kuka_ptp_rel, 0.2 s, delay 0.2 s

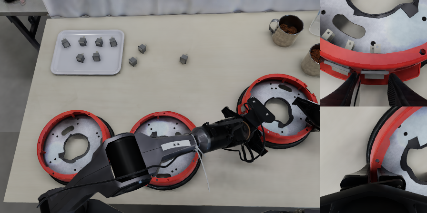R joints -16 103 -53 0 45 23, 282 -377 56, -3 -1 -100, 62 78 -3, 9. L joints -65 132 -97 14 30 -23, 265 -197 57, 34 -40 -85, -78 -63 -1, 31. Camera 0 1 853, 38 8 -92, 6 -100 -7

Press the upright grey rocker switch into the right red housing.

R: GRIP(0.0)
L: PTP_REL {A1 0.40, A2 -1.00, A3 2.49, A4 -0.84, A5 -1.98, A6 1.03}
L: GRIP(34.4)
